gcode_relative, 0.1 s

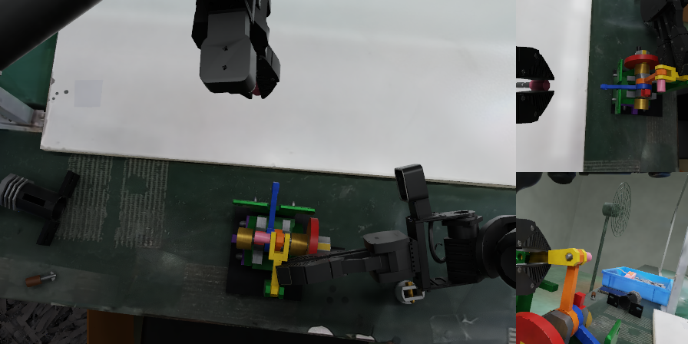R 201 -31 152, -25 97 -7, 23 -1 -97, 14. L 442 34 246, -16 -19 -97, -5 98 -19, 13. Camera 203 9 893, 18 2 -98, 9 -100 0

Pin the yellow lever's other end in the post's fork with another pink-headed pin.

T1 G91 G1 X0.0 Y0.0 Z0.0 A0.0 B0.0 C0.0 S0.0
T2 G91 G1 X-11.0 Y-4.0 Z1.5 A-0.5 B-0.2 C-2.6 S0.0
